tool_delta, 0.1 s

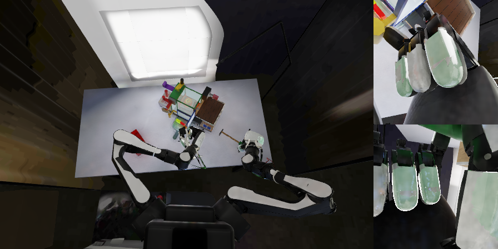R 315 1051 277, -55 75 37, -57 -2 -82, 18, tips 45 99 72, 49 54 77, 24 79 11, 36 79 -5, 51 78 -21. L -7 1011 334, -52 70 50, 82 24 52, 15, tips 20 -96 66, 22 -53 69, 16 -78 7, 32 -76 -5, 50 -74 -17. Camera 1191, 0 94 35, 100 -1 0

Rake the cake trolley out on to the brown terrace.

R470486485504494499482i500500500 L502495503502501500485t500500500m500500500r500500500l500500500
